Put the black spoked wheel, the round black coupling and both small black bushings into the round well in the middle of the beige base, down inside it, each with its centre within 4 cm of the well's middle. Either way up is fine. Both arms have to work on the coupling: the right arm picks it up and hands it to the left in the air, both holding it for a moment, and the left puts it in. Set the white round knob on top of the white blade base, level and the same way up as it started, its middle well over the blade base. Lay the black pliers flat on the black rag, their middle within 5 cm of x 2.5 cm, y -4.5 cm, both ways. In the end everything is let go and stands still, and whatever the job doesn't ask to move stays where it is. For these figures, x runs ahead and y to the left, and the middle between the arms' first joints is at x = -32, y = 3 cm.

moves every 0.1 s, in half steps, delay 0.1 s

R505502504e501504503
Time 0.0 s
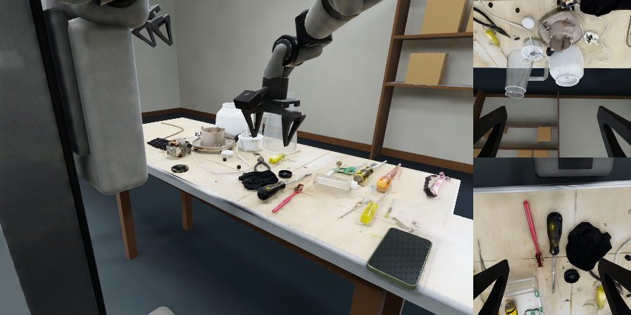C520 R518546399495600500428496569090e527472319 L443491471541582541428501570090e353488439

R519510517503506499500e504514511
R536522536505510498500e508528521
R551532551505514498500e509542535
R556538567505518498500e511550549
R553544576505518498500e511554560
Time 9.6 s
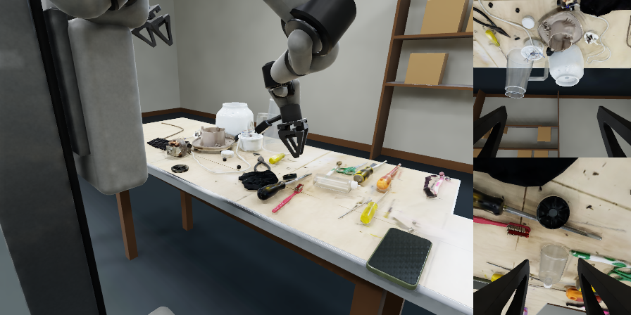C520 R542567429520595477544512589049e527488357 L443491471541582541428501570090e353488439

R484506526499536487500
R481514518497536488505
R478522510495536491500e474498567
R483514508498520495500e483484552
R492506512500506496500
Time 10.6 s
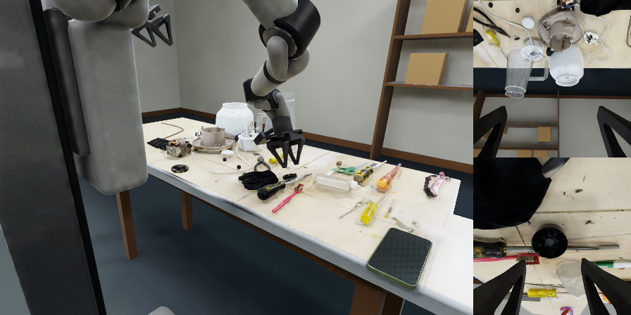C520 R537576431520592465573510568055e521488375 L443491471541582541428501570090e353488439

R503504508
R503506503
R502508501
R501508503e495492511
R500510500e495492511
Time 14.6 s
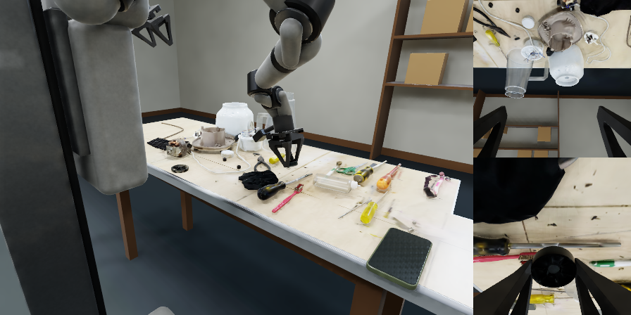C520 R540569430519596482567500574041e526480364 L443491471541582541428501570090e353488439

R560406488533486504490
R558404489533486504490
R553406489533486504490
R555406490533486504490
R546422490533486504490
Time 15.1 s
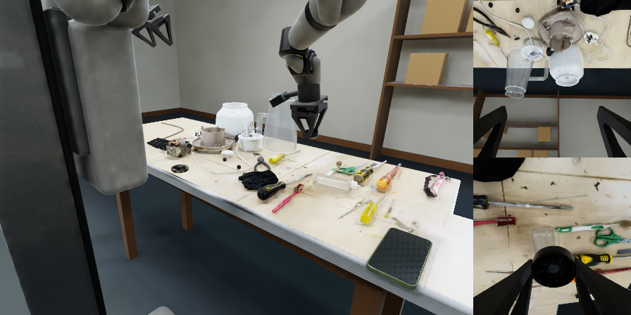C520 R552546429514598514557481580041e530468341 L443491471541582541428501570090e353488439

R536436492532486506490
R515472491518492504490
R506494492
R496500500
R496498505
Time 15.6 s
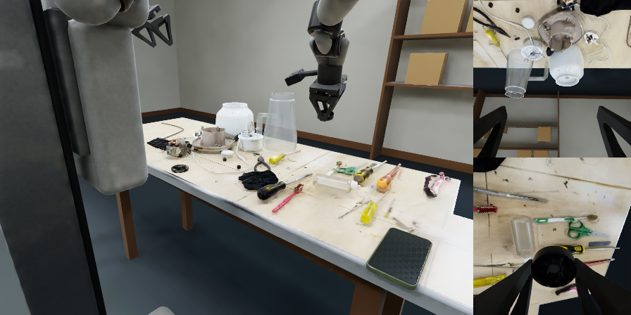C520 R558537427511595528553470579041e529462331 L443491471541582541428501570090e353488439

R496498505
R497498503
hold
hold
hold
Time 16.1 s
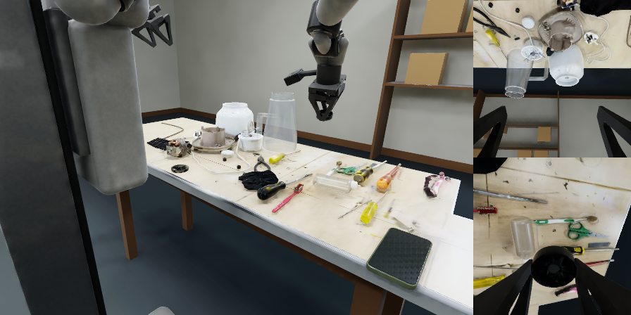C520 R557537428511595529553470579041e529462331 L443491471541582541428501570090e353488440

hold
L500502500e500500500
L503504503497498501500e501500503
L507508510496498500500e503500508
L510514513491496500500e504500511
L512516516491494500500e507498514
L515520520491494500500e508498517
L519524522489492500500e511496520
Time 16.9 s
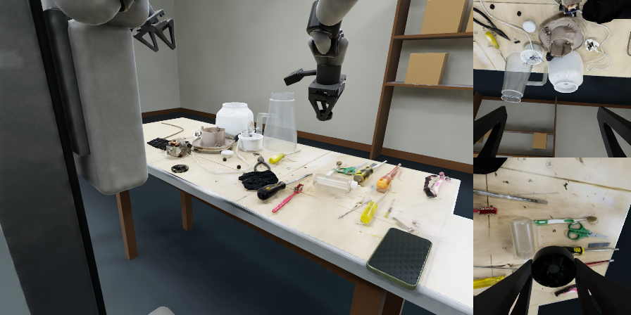C520 R557537428511595529553470579041e529462331 L445496475539585536425506566090e355488442

L523526521488492501500e512496523
L525530522486492502500e515494526
L525534522486492502500e516492529
L526536520488492503500e515492526
L527540519487490505500e516490529
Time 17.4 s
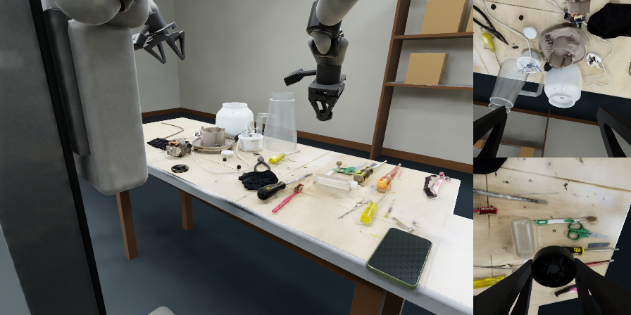C520 R557537428511595529553470579041e529462331 L450505481534590527420513558090e357488447

L529540518485490504500e517488530
L528542515487490505500e517486530
L527544512488490508500e518486528
L525544507488492508500e518486528
L524544506488490508500e517484525
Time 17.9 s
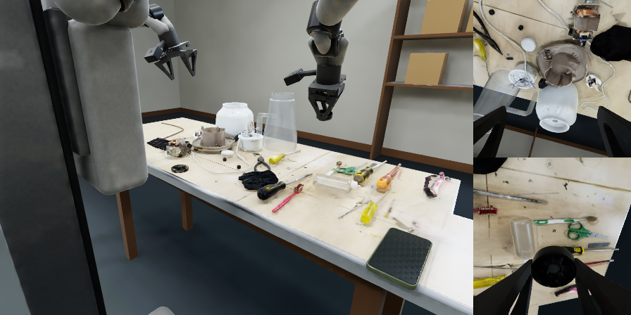C520 R557537428511595529553470579041e529462331 L455517484527595517414516548090e361486453

L523542503490490507500e518482523
L518546499490492509500e516480523
L515544496491492509500e515480520
L514542493493490510500e516478518
L511538490494492508500e513478515
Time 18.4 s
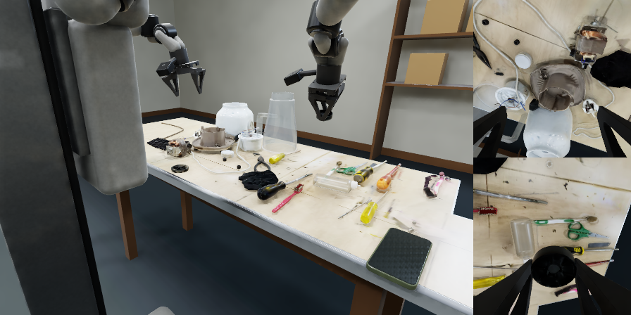C520 R557537428511595529553470579041e529462331 L459531483518598507408514538090e365482458

L506538487497494507500e511478514
L501536487497492507500e510478511
L499536482496494509500e511478509
L497534483498494510500e511478509
L498526484499494506500e508478506
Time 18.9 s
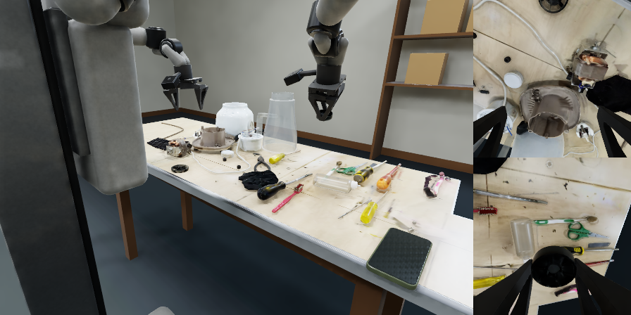C520 R557537428511595529553470579041e529462331 L458544478507600501405507530090e368478461

L498520484500494504500e506480505
L492522483499496506500e505480502
L490520483499498506500e505482502
L490514487502496505500e504482502
L491512490503496503500e502484501
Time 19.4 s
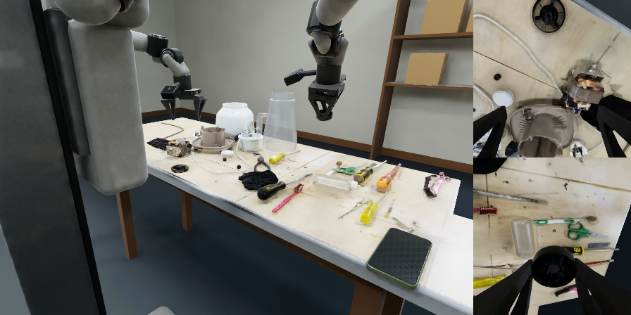C520 R557537428511595529553470579041e529462331 L456550473502600499404502526090e369474462

L492512488501498503500e502488501
L493508490e502490501
L498502495501500503500e502490501
L499502497e502494501
Le502498501
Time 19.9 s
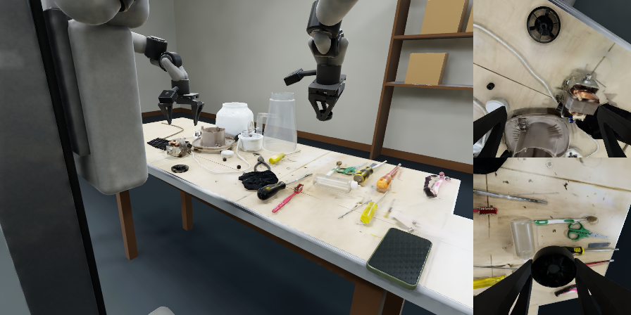C520 R557537428511595529553470579041e529462331 L454553469499600498403500526090e370472462

L502496510
L501498507
L500498504
L500498504
L500500504
hold
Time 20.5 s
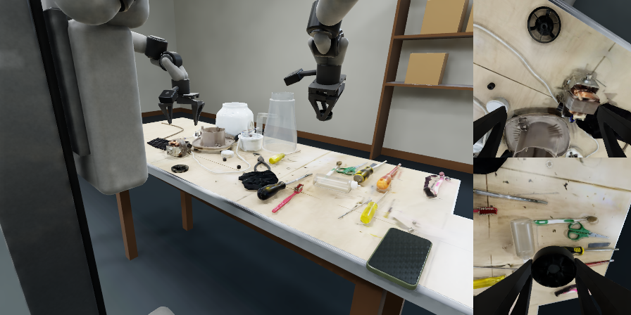C520 R557537428511595529553470579041e529462331 L454553470499600500403500525090e370471462

hold
L505502504501496498500e502504501
L519510517500486496500e507518503
L540522529495474491500e519540506
L564534533494466489500e535556509
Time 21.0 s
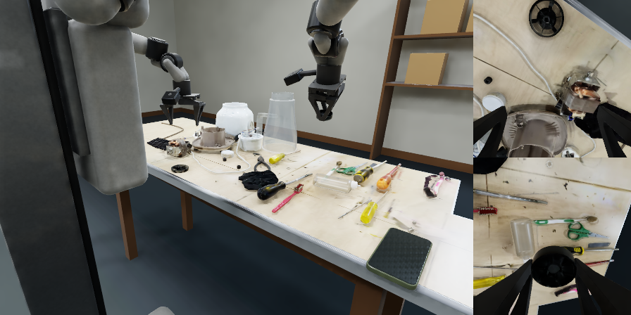C520 R557537428511595529553470579041e529462331 L456555473500600500402500518090e372474463

L583540530494466489500e553564513
L596546515493470492500e572564515
L605548501495474496500e589558516
L606548484498482499500e599546514
L601540475503490503500e601532510
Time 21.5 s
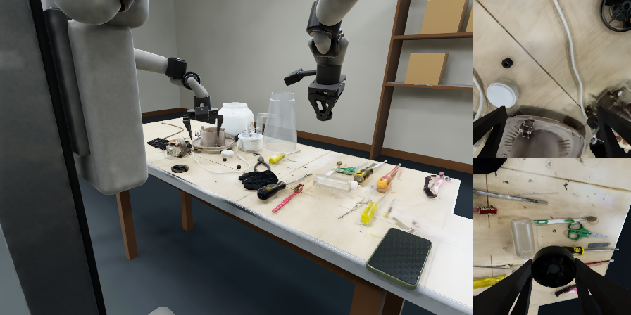C520 R557537428511595529553470579041e529462331 L476570477503600495401502488090e388487465

L588530476506496505500e593520507
L573516480507500503500e577508504
L545506487505500502500e548502502
L521500496e522500501
L507498499
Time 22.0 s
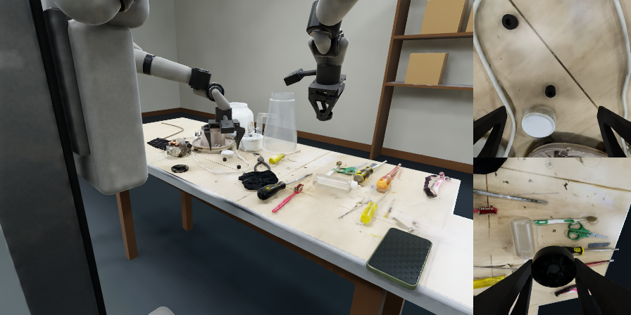C520 R557537428511595529553470579041e529462331 L489575473500600499401499485090e403491467

hold
hold
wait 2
L501504498500500500460
L500508500500500500460
L497510501500500500460
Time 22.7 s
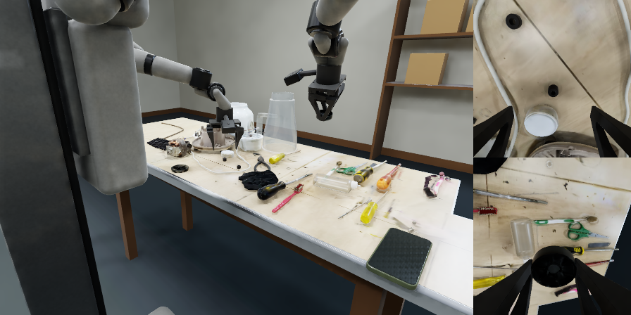C520 R557537428511595529553470579041e529462331 L489576473499600500401499485066e404491467

L497512501500500500473
L500516500499502497489
L499522497
L499524493
L501514494
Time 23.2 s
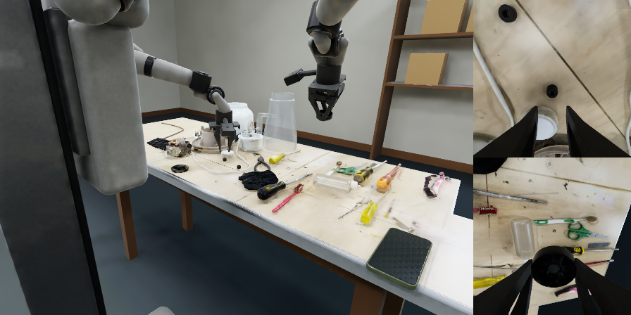C520 R557537428511595529553470579041e529462331 L488579475499600501401500485028e404492466

L502510495
L502512496
L502516496
L502516495
L502514495
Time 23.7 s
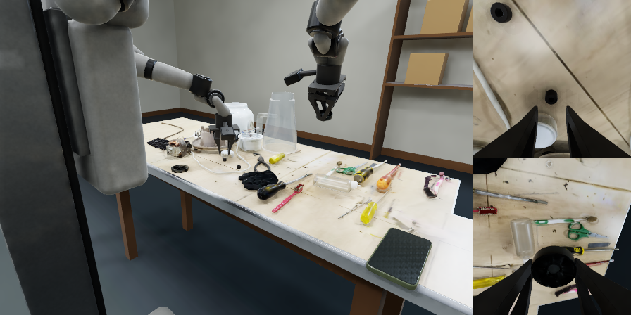C520 R557537428511595529553470579041e529462331 L488582475499600501401499485028e405494466

L502508495
L502506495
L502502496
L502502496
L500504496
L500502496
L500502496
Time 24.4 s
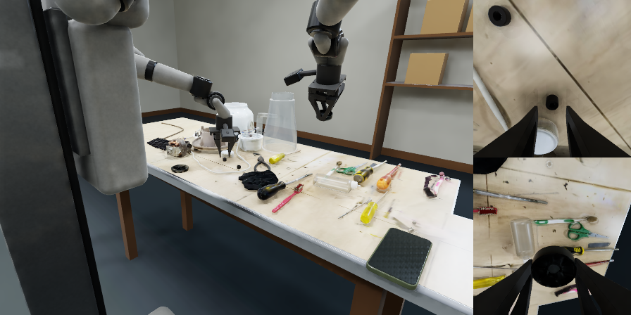C520 R557537428511595529553470579041e529462331 L489583474500600500401500485028e405495465

hold
hold
L500508500
L502516501
L503518499
L503514497
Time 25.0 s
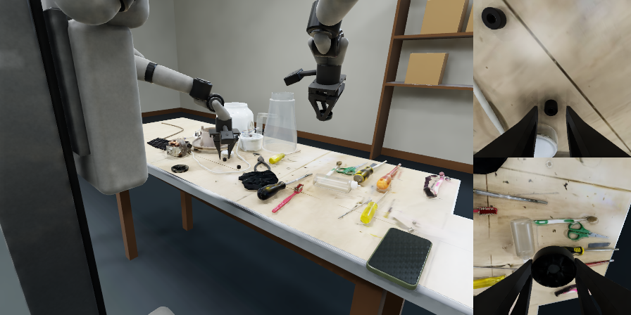C520 R557537428511595529553470579041e529462331 L488585474500600500401500486028e405495465

L504504500500500500478
L502500501500498500478
L502498501500498500489
L502500501500500500495
L501500503500500500495
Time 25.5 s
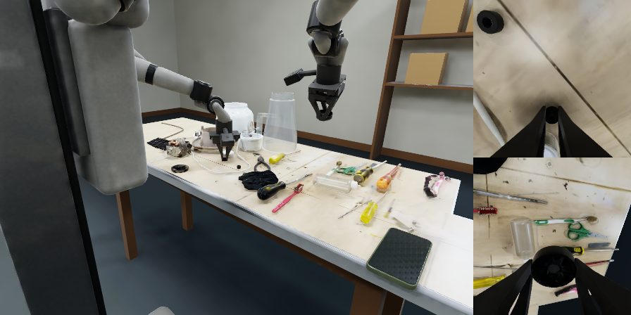C520 R557537428511595529553470579041e529462331 L489586473500600500401500486012e406496465

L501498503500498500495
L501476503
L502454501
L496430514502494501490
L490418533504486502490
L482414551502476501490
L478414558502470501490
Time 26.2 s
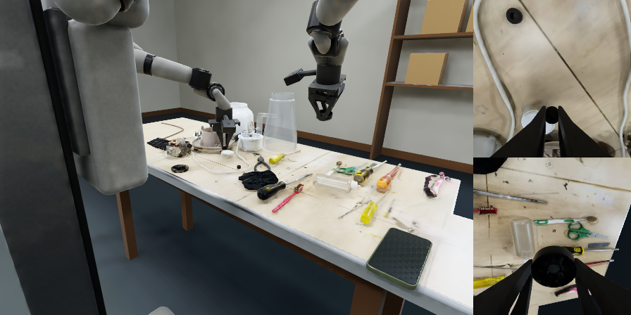C520 R557537428511595529553470579041e529462331 L488574475500600499402499479007e403490467

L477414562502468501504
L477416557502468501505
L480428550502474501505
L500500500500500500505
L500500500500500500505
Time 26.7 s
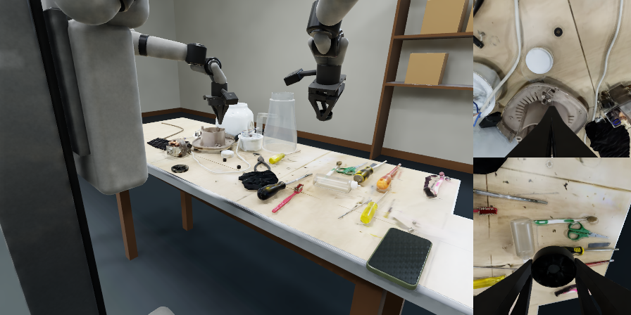C520 R557537428511595529553470579041e529462331 L485556488500600500410500457000e398481469

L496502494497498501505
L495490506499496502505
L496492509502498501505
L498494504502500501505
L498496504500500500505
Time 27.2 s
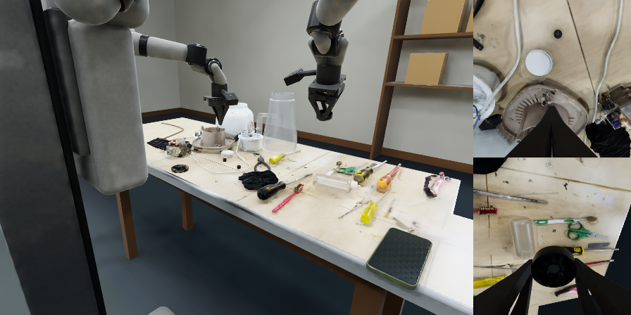C520 R557537428511595529553470579041e529462331 L485557487500600499410499457000e399482469

L498496504500498500505
L505518485502500501510
L509542465502500501510
L509538465500502500507
L514544454496502498515
L517550457501502498515
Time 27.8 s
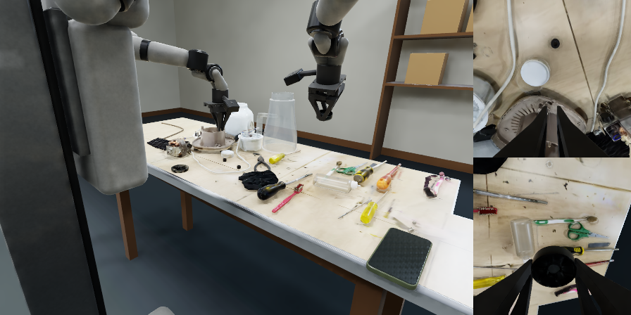C520 R557537428511595529553470579041e529462331 L485563483499600500410499456015e400485468

L520556450501502498509
L511546457
L505538478
L505538489
L508538486
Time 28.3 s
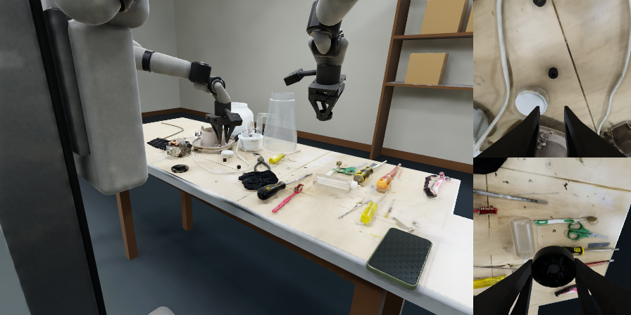C520 R557537428511595529553470579041e529462331 L488572477500600502410501457024e403491467

L502534481
L501528487
L502522495
L502522495
L501520492
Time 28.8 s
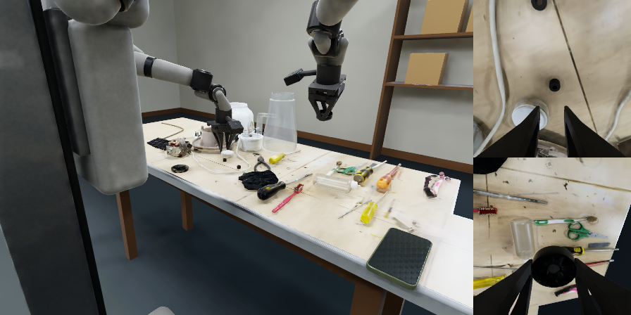C520 R557537428511595529553470579041e529462331 L488577475500600501410500456024e404494466

L501520492
L501520494
L501520492
L503516493
L503510493
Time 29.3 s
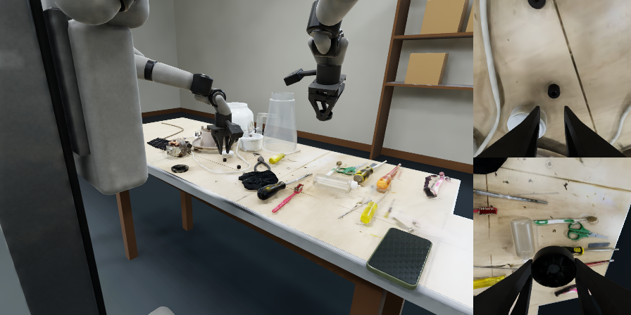C520 R557537428511595529553470579041e529462331 L488580475500600501410500456024e405495465

L503508493
L502506495
L502506495
L502506495
L502506495
L502504495
L502502496
hold
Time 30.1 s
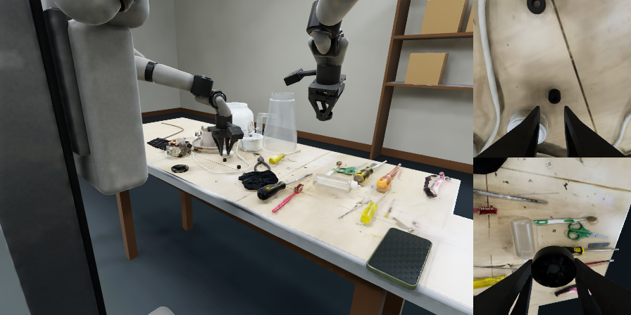C520 R557537428511595529553470579041e529462331 L489581474500600501410500456024e405496465

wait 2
L500508491
L499514487
L499520487
L500520496
L499514502
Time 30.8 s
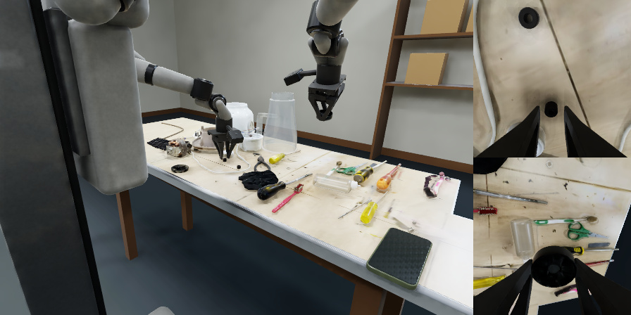C520 R557537428511595529553470579041e529462331 L489585472500600501410500457024e406498464

L500510500
L502504501500500500482
L501500503500500500482
L501498503500500500492
L501498503500500500495
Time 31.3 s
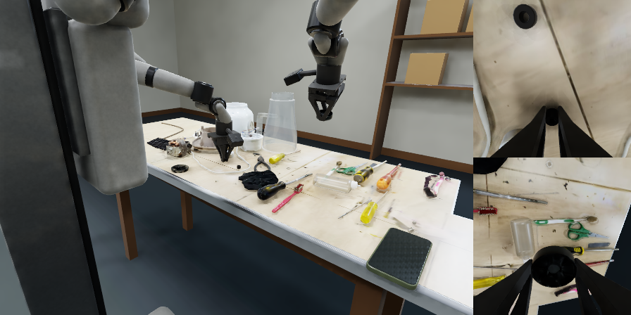C520 R557537428511595529553470579041e529462331 L489586472500600501410500457012e406498464

L501498503500500500495
L501498503500500500495
L499474502
L499452502
L498426514500494500490
L492416532502488501490
L482414549502480501490
